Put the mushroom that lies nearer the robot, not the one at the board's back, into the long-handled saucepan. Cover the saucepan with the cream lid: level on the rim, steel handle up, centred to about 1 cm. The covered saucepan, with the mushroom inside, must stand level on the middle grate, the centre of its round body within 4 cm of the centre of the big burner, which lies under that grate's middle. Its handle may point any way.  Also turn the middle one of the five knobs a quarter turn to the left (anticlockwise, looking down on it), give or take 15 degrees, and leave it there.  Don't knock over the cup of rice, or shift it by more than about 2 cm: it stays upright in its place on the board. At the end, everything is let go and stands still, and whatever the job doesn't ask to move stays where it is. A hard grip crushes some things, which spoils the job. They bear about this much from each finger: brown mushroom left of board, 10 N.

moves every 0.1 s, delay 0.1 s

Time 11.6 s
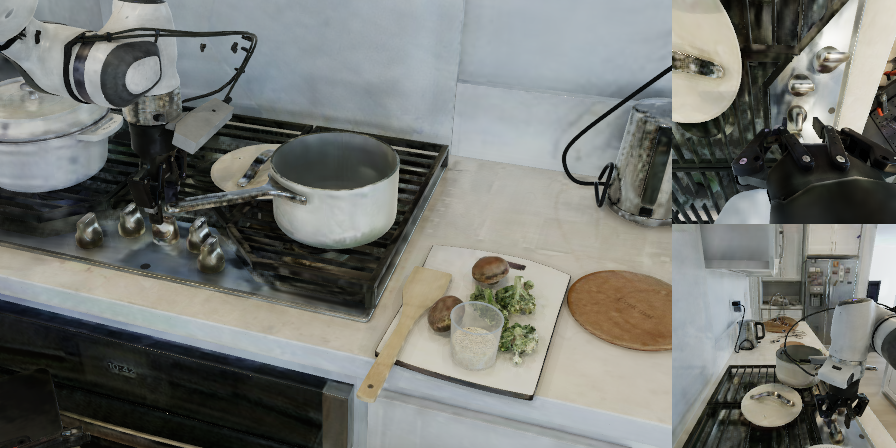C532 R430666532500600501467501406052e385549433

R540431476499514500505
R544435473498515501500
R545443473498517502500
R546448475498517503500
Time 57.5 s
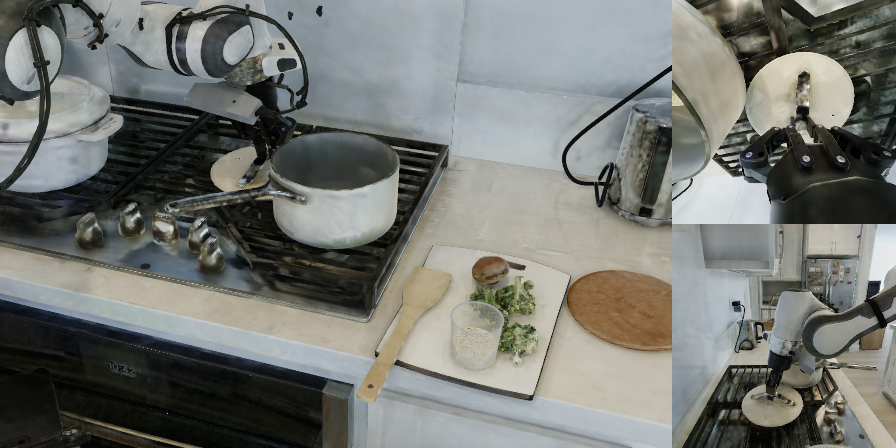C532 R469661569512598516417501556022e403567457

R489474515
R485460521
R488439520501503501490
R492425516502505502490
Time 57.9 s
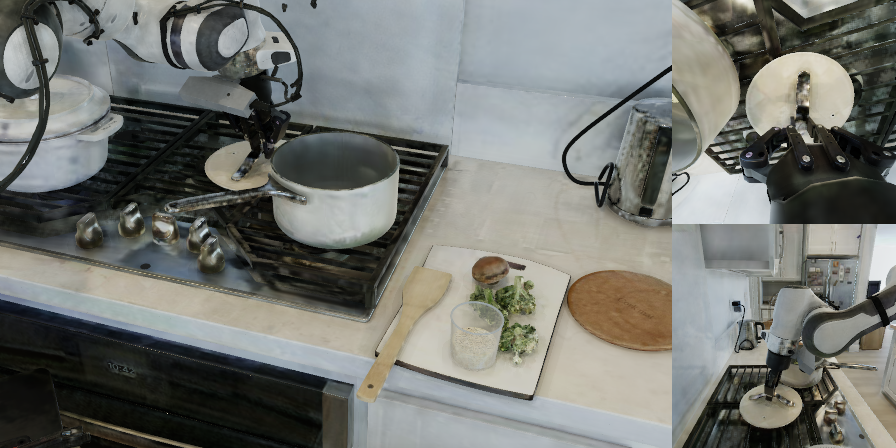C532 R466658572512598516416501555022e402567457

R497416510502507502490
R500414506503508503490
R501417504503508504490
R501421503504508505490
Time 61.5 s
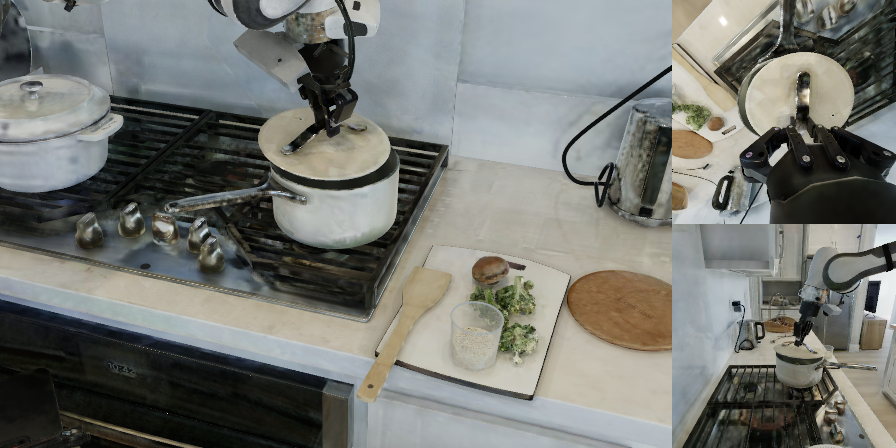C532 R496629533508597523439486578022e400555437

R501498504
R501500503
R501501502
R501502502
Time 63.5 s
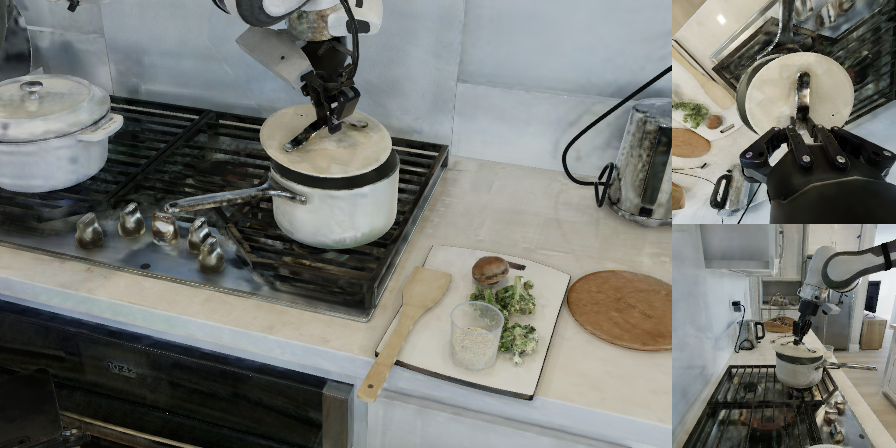C532 R497629533507597524439485578022e401555437

R508505486
R508504485
R506503488
R503506491499500498490
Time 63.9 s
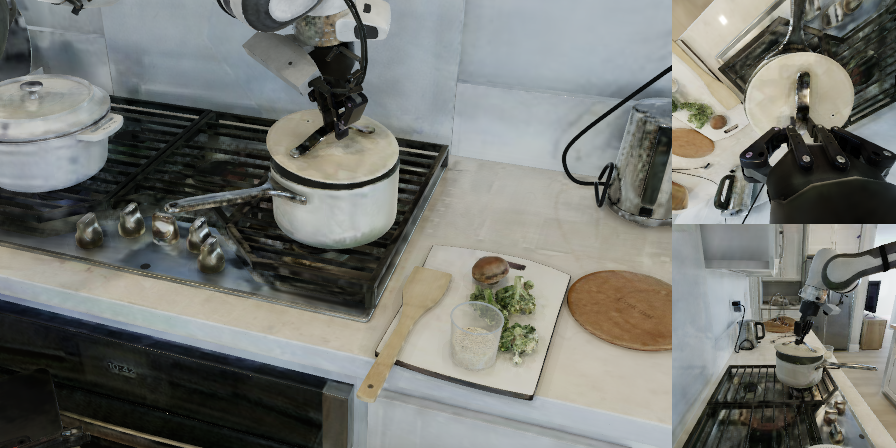C532 R499630530507597524439486578022e402556437

R500509494496500497490
R499509495496499497490
R500510495495500495490
R501510495494500494490
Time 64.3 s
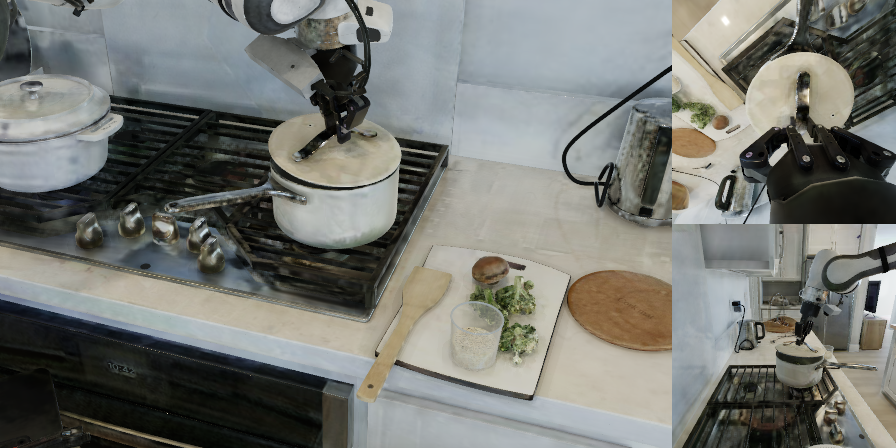C532 R500631529508597522439487578022e402556437

R502510495493501493490
R502510496493501493490
R502510497494502493490
R503510497494502493490
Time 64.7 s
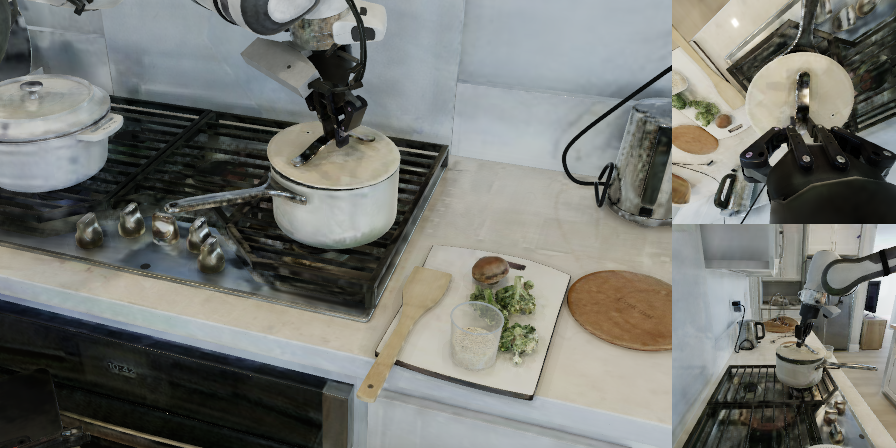C532 R499633529511598516437494577022e402556438

R504508496496502494490
R504507495497502495490
R504506495498502496490
R504506495498502496490
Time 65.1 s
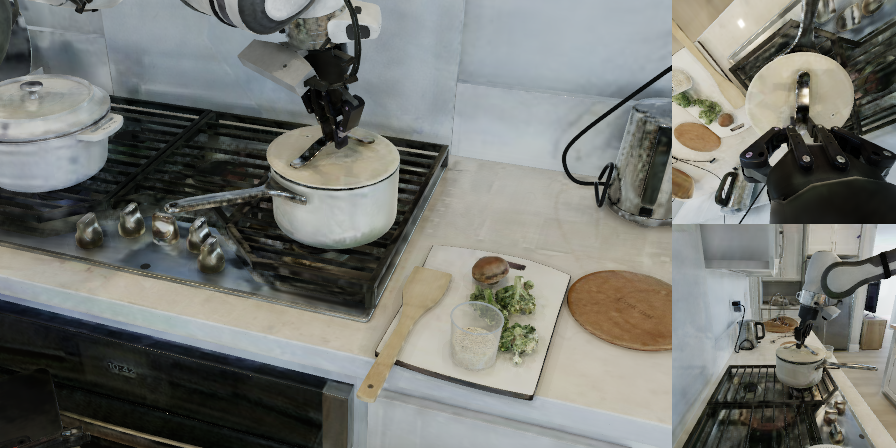C532 R499633529513598514437497577022e402556438

R504506495498502496490
R504506495498502496490
R503506495499502497490
R502505495
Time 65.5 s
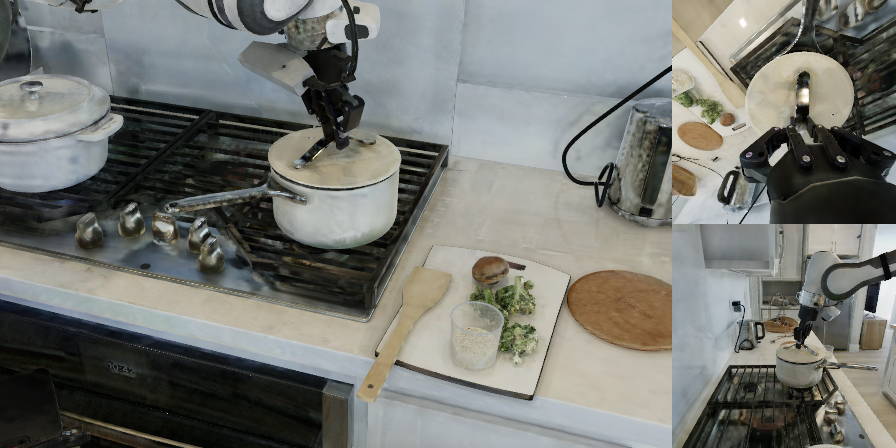C532 R500634530516598513438500578022e401556439

R502503495
R500501495
R499500496
R499500497
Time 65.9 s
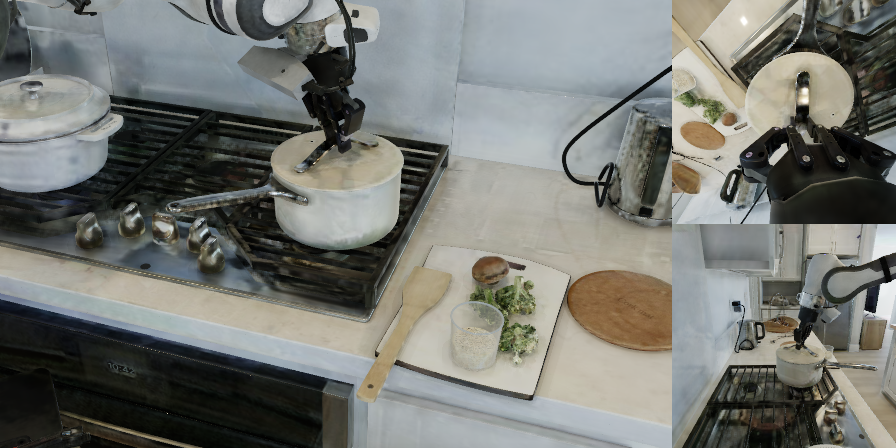C532 R500635529517598513439500579022e401556439

R498500498
R498500498
R498500498
R499500498
R499500499
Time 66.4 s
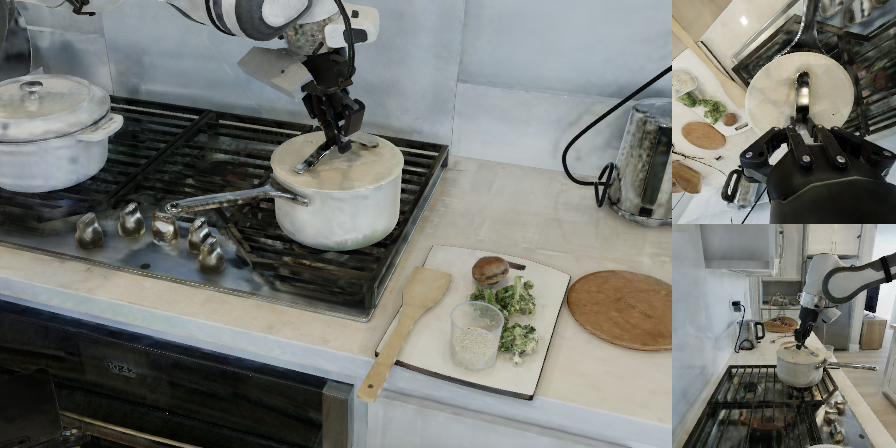C532 R500635528517598513439500579022e401556438

hold
hold
hold
R499499499499499501519
R499498499499499501519
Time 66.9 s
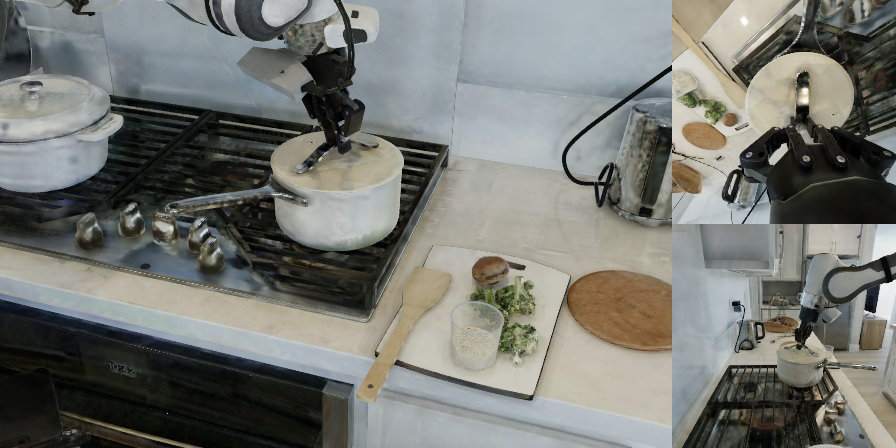C532 R500635528517598513439500579022e401555438

R499497499499499501519
R499495501500499501511
R497485501
R494475500
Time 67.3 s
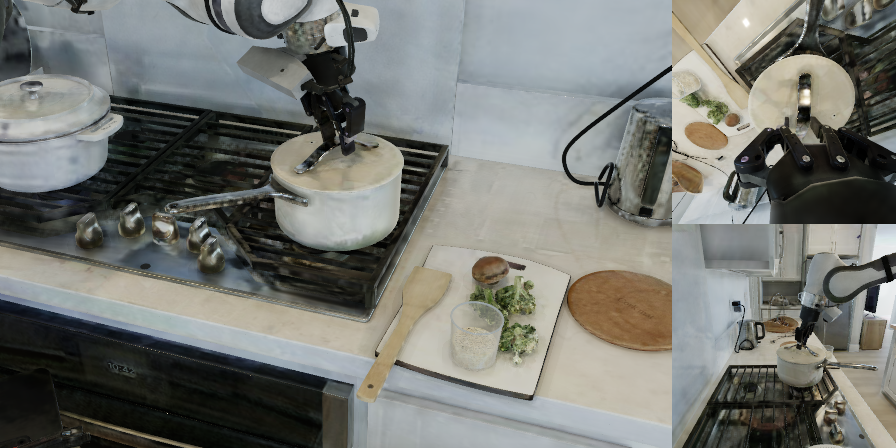C532 R500634527517598511439501579041e400555438

R483477492499500502500
R472481485498500504500
R468489484498500505500
R462495481497501506500
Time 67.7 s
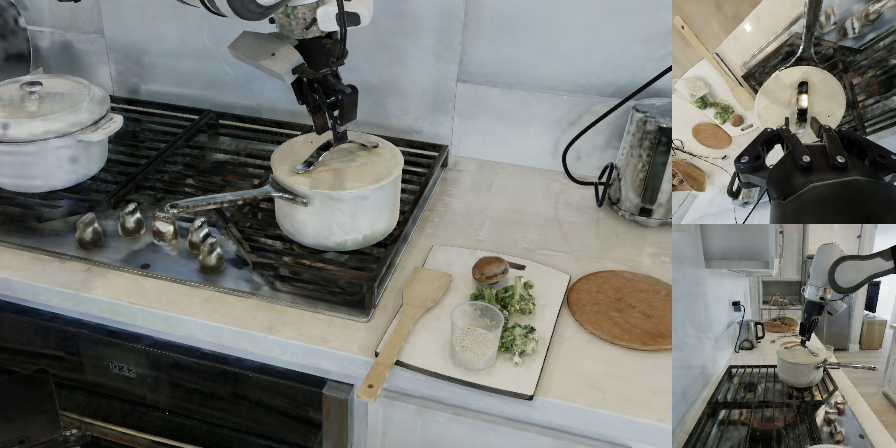C532 R496628523515598510439502579041e397553435

R458498480497501507500
R460499483498502506500
R458502483498502507500
R458504484498502507500
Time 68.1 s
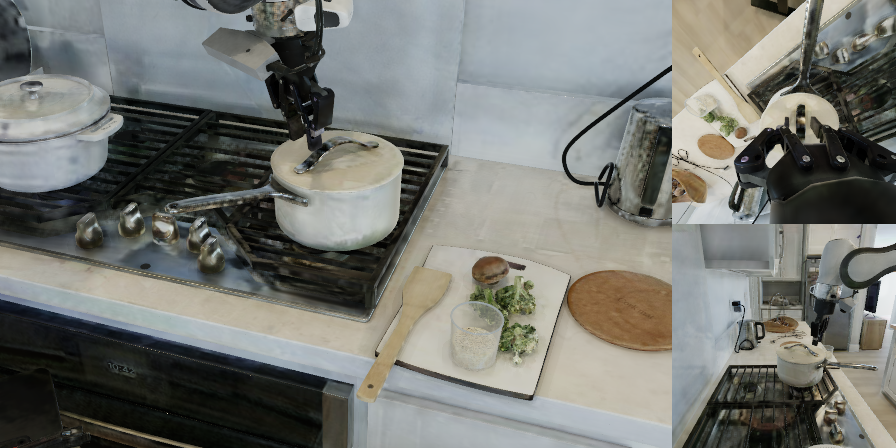C532 R487627515510599505439503579041e391550430

R460506486498502507500
R471504494500502505500
R475505497500502504500
R478507499501502504500
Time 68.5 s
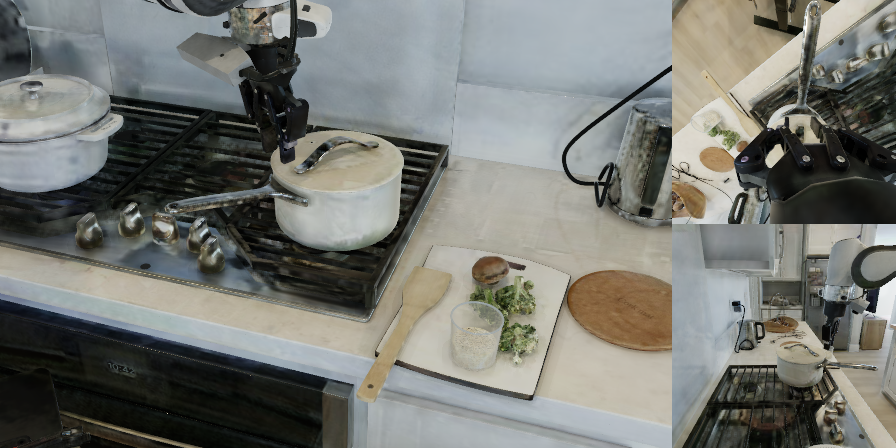C532 R478629508506600501440503580041e386547426

R479508500501502504500
R481507502501502504500
R483505504501502504500
R485503506502501503500
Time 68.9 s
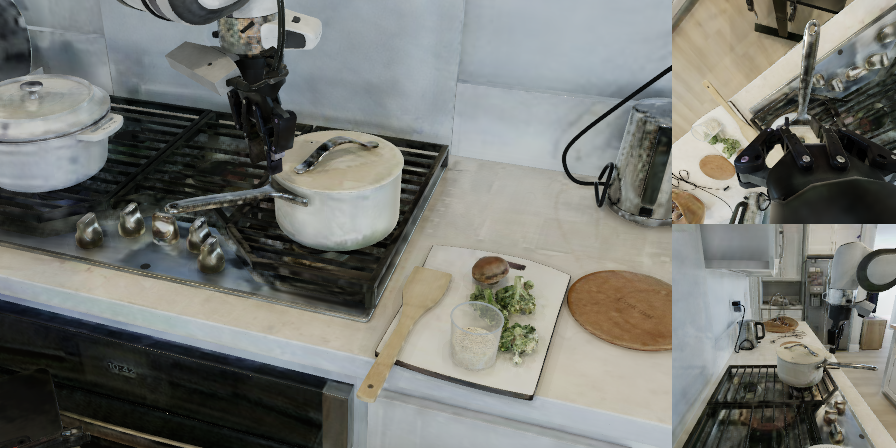C532 R474632505504600498441503580041e384547424

R486502507502501503500
R486502507502501503500
R486502507502502503500
R488501508502502503500
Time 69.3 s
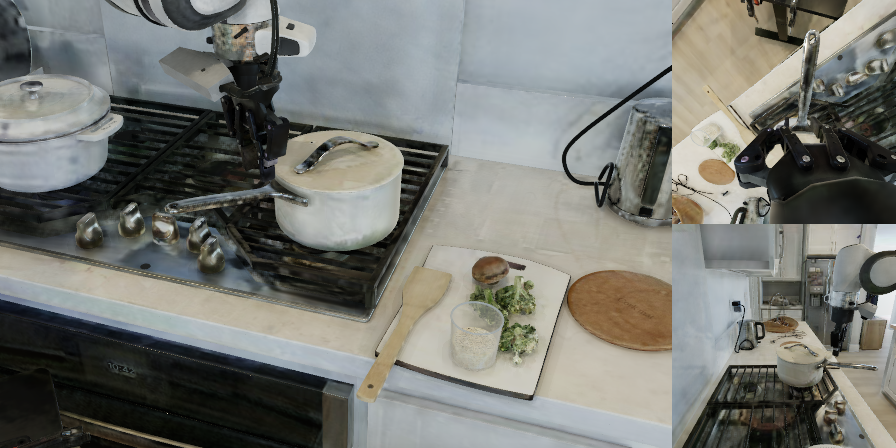C532 R471634503502600497441504580041e383546423

R490499510503502503500
R492498511503501502500
R493497512503501502500
R494497513503501502500
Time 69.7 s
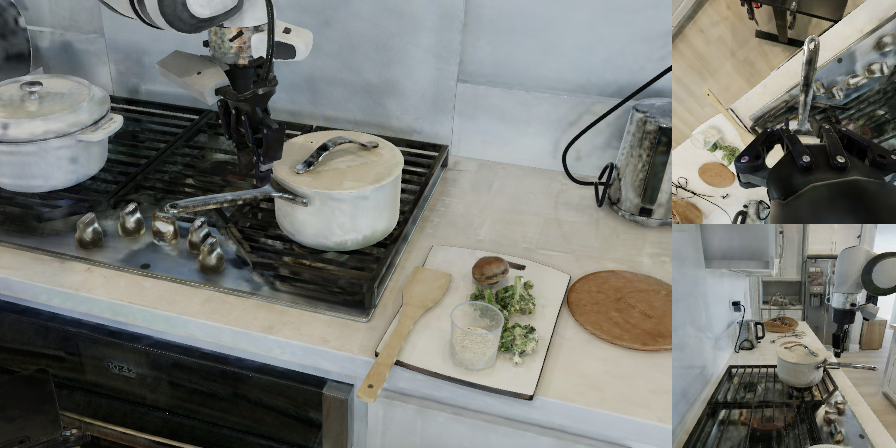C532 R470634502502600497441504581041e382546422

R494497513503501502500
R496497512503501502500
R498497509
R501498506
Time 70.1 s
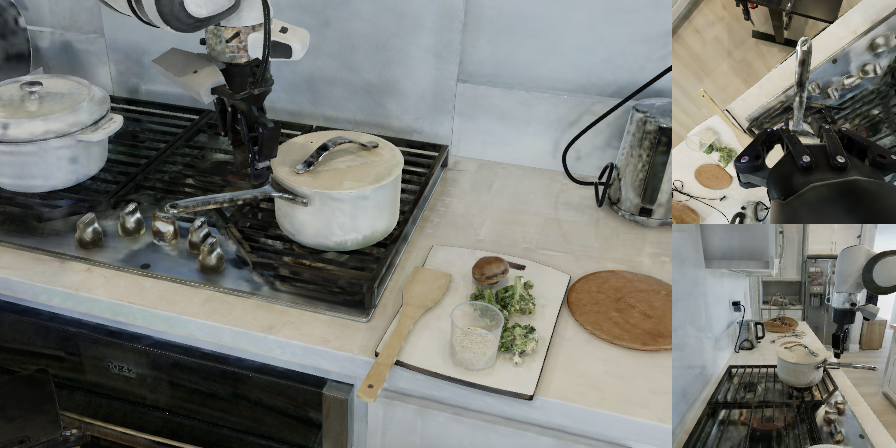C532 R468634504500600499441501581041e382546422

R503498504
R503499502
R502501501
R502502501
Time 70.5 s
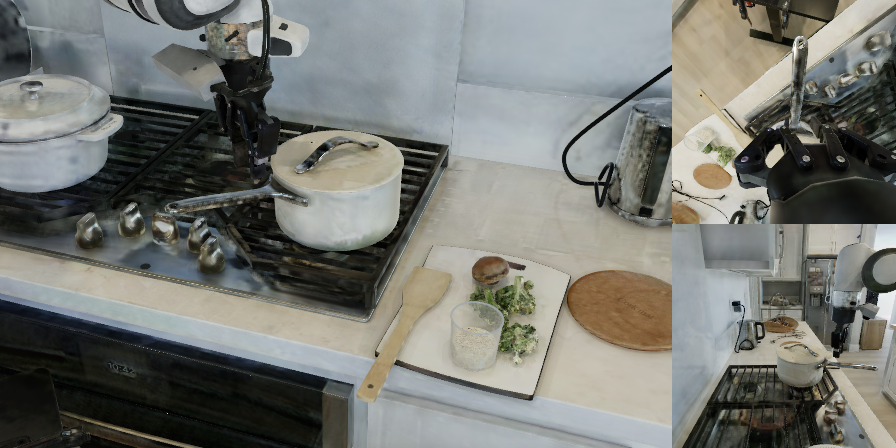C532 R469633505500600500441500581041e382546422

R502502500
R502502500
R502502500
hold
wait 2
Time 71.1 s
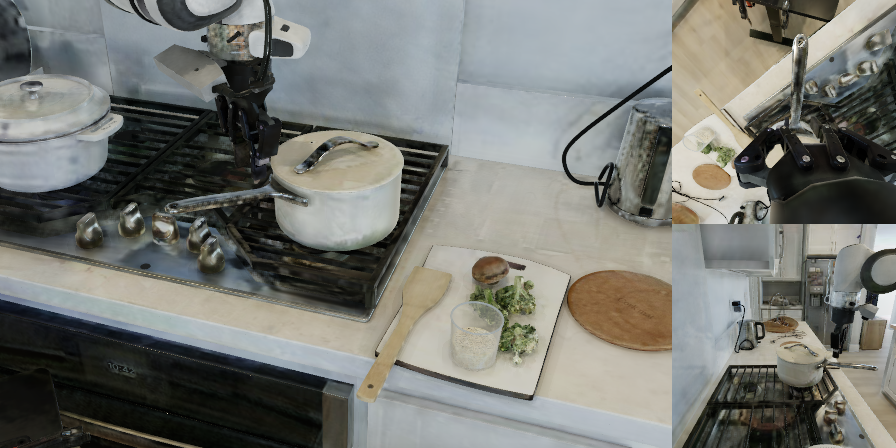C532 R469634506500600500441500581041e383546423

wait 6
R499513499499498500500
R500526499499496500500
R500536499499496500500
R501542500500497499500
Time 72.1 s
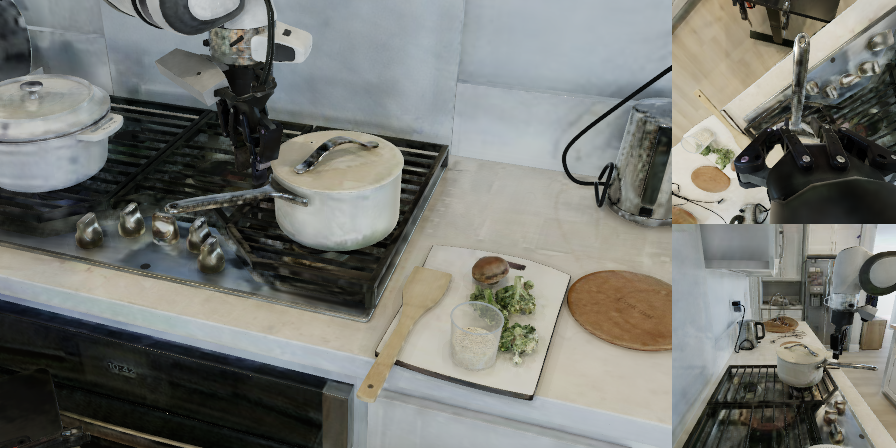C532 R469638505498600498441500581041e384547424

R502535500501497498500
R502527500501497498500
R502515500501497497500
R502507499502498497500
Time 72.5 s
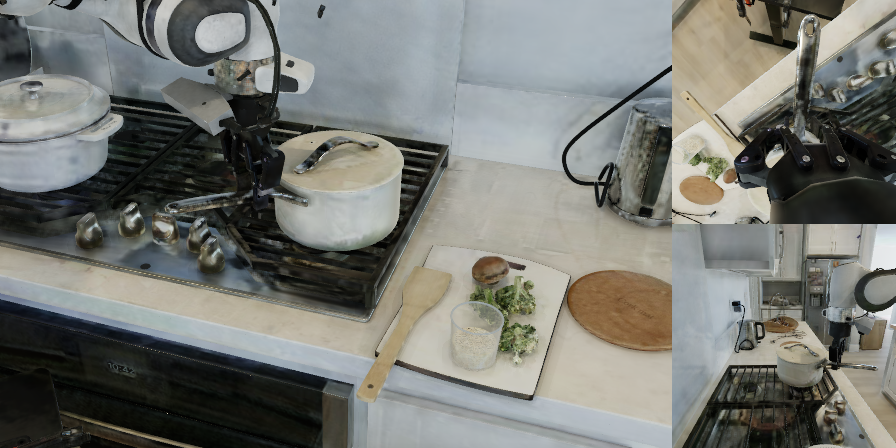C532 R469646506498600498441500580041e386547426

R502503499502498497500
R501502499502498497500
R501502499501498497460
R501502499501498497460
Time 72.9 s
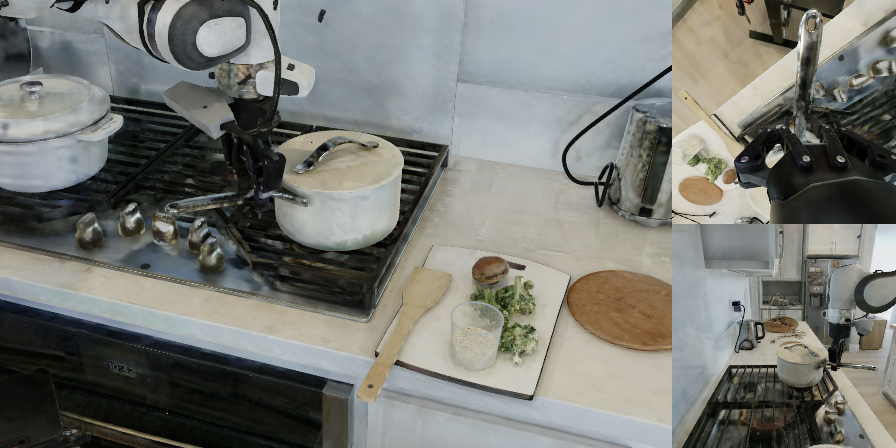C532 R469647506498600498441500580037e386547426

R500502498501498498462
R499501497500498498472
R499500497500498499477
R498500497500499499477
